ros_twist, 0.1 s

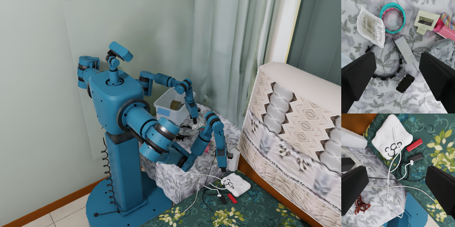R 385 -418 169, 25 -1 -97, -66 -73 -16, 72. L 550 33 136, 17 -6 -98, -35 -94 -1, 55. Camera -543 -1209 1314, 48 67 -56, 81 -59 0

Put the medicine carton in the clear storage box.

right_twist: {linear: {x: 0.000, y: 0.000, z: 0.000}, angular: {x: 0.00, y: 0.00, z: 0.00}}
right_gripper: {position: 0.072}
left_twist: {linear: {x: -0.025, y: -0.043, z: -0.073}, angular: {x: -0.01, y: 0.00, z: 1.11}}
left_gripper: {position: 0.053}
